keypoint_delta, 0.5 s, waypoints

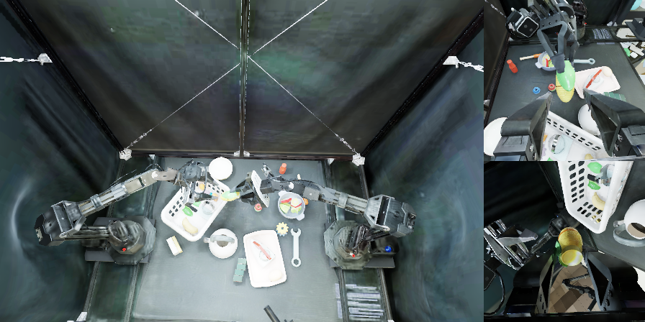R -11 965 351, -87 49 2, 43 78 -45, 35. L -83 937 355, 89 46 -8, -6 -5 -100, 43. Camera 1248, 1 89 45, 100 -1 0

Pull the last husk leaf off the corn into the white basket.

R500500500515528484485473516 L515509499499501503499500494
